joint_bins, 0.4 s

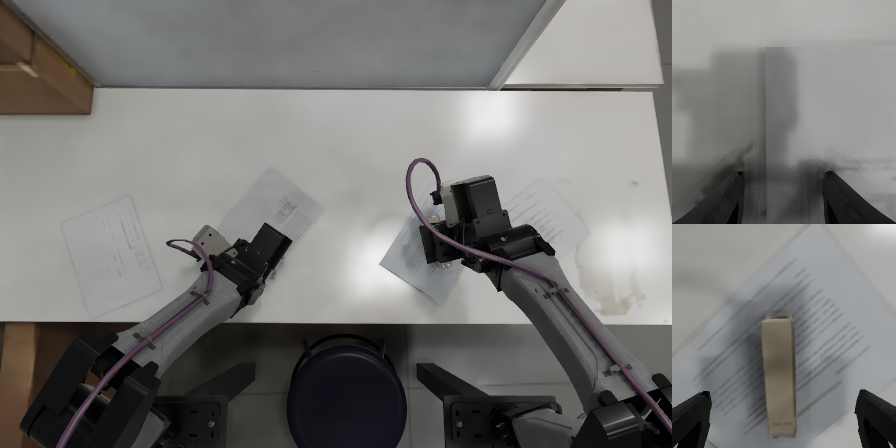R joints 16 97 61 -37 0 2, 343 -209 86, 28 8 -96, 25 -97 -1, 75. L joints -33 107 53 -33 -26 -84, 294 205 17, 28 34 -90, 78 -63 1, 40. Camera 203 -3 871, 19 0 -98, 0 -100 0

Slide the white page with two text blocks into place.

128 128 128 128 128 129 212 128 129 129 127 127 128 115
